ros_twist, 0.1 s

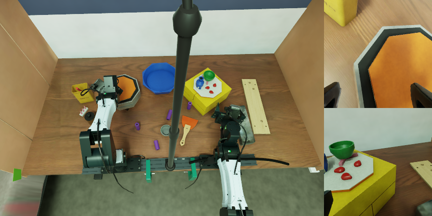R 236 -297 179, 97 -22 -13, -23 -97 -8, 99. L 348 312 163, 57 33 -76, 71 -66 25, 71. Camera -189 46 992, 47 -1 -88, -4 -100 0

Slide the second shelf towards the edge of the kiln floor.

right_twist: {linear: {x: 0.000, y: 0.000, z: 0.000}, angular: {x: 0.00, y: 0.00, z: 0.00}}
right_gripper: {position: 0.099}
left_twist: {linear: {x: 0.074, y: 0.058, z: -0.010}, angular: {x: -0.31, y: 0.43, z: 0.46}}
left_gripper: {position: 0.065}
